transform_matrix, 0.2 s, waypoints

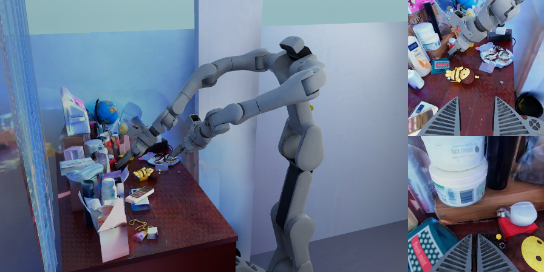R 815 -195 25, 71 -16 -68, -24 -97 -2, 5. L 590 130 181, 21 -74 -64, -97 -23 -6, 54. Camera 1048 1688 853, -32 -88 -34, -94 34 0
right matrix: 0.659 -0.236 0.714 0.815 -0.173 -0.972 -0.162 -0.195 0.732 -0.017 -0.681 0.025; gripper: 0.005
left matrix: 0.104 -0.972 0.209 0.590 -0.636 -0.226 -0.737 0.130 0.764 -0.056 -0.642 0.181; gripper: 0.054

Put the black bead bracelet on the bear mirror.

right matrix: 0.684 -0.210 0.699 0.800 -0.151 -0.978 -0.147 -0.191 0.714 -0.005 -0.700 0.018
left matrix: 0.104 -0.972 0.211 0.590 -0.636 -0.228 -0.737 0.130 0.765 -0.057 -0.642 0.181; gripper: 0.055
